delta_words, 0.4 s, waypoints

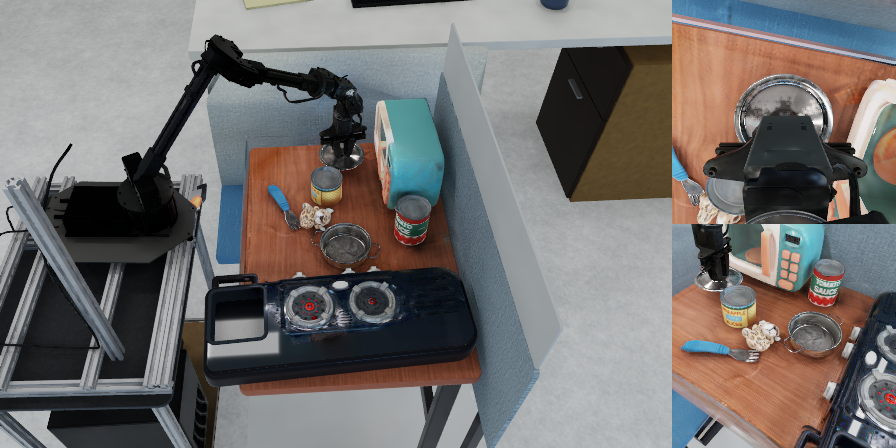R 18 893 929, -2 100 -1, 97 2 24, 13. Camera 949, 0 78 63, 100 -1 0

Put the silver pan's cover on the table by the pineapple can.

R down 23 away 1 cw 1 tipright 1 close 13
